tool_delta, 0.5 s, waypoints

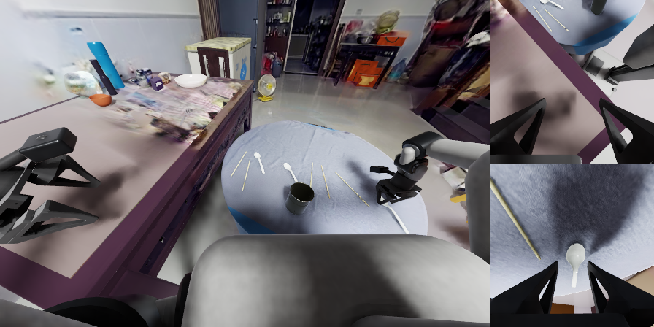R 553 504 292, 2 98 -18, 99 0 11, 48. L -299 246 146, 42 87 27, 54 0 -84, 89. Base. Camera 531, 0 71 70, 100 0 0

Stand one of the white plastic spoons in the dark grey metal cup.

R505506500499501501502 L500500500500500500499
